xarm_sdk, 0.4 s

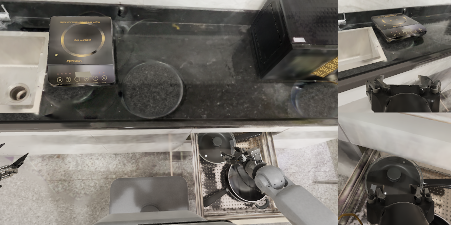R 315 -384 -178, 50 18 -85, 34 -94 0, 65. L 290 443 92, 73 -32 -61, -38 -93 3, 88. Camera 152 2 846, 33 -10 -94, -4 -100 9
right.set_servo_cartesian([314.7, -383.5, -178.5, -180.0, -31.9, 19.6])
right.set_gripper_position(632)
left.set_servo_cartesian([289.7, 442.7, 92.4, 177.0, -52.6, -19.8])
left.set_gripper_position(850)

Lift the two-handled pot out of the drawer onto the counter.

right.set_servo_cartesian([311.9, -370.6, -183.1, -179.3, -31.8, 20.4])
right.set_gripper_position(635)
